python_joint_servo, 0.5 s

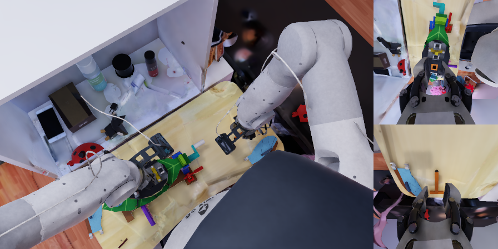R joints 15 -67 -90 -107 -22 -1 11, 274 -304 57, 0 1 -100, 100 2 0, 37. L joints -21 -67 48 -117 -1 -1 -25, 307 52 237, 5 -31 -95, -99 -11 -1, 25. Camera 131 39 1150, 25 -17 -95, -57 -82 0
right.servo_j([0.257, -1.167, -1.565, -1.871, -0.377, -0.010, 0.197])
right.gripper.move(0.037)
left.servo_j([-0.370, -1.172, 0.844, -2.043, -0.015, -0.013, -0.442])
left.gripper.move(0.025)

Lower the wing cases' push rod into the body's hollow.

right.servo_j([0.194, -1.169, -1.550, -1.815, -0.377, -0.001, 0.192])
right.gripper.move(0.038)
left.gripper.move(0.026)
